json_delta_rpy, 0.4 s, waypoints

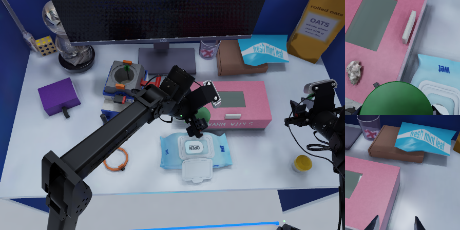R 374 -382 198, 85 15 -50, 17 -99 0, 33. L 365 -98 155, 19 -59 -78, -96 -29 -1, 62. Camera 7 20 851, 46 -5 -89, -6 -100 2

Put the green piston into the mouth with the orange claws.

{"right": {"position": {"x": 0.0, "y": -0.1, "z": 0.1}, "rotation": {"roll": 0.0, "pitch": 0.1, "yaw": 0.0}}, "left": {"position": {"x": 94.3, "y": 128.2, "z": 39.9}, "rotation": {"roll": 0.0, "pitch": 0.0, "yaw": 16.3}, "grip": 0.57}}
